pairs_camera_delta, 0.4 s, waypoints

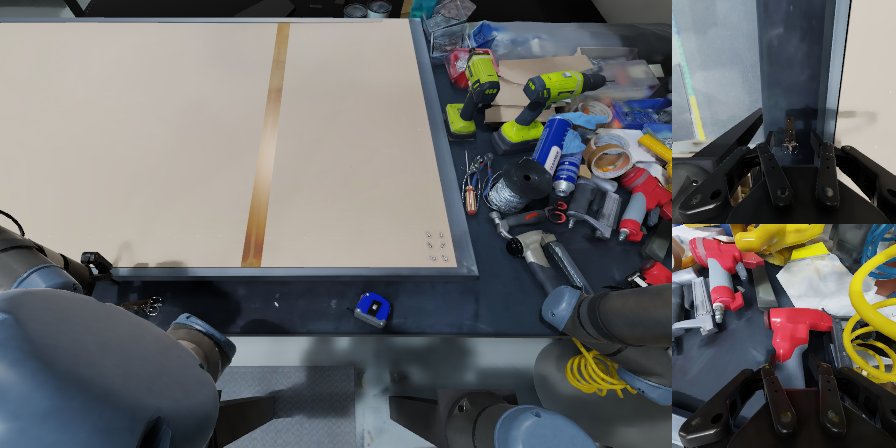R 720 167 711, 51 7 85, 55 74 -39, 52. L -489 160 661, -1 46 89, -1 -89 46, 60. Camera 692, 1 -46 -89

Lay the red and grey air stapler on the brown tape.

R: position x=-9 y=-16 z=-4 rotation rx=+0.0 ry=-3.0 rz=-5.6 grip=-22 | L: position x=+0 y=+0 z=+0 rotation rx=+0.0 ry=+0.0 rz=+0.0 grip=+1
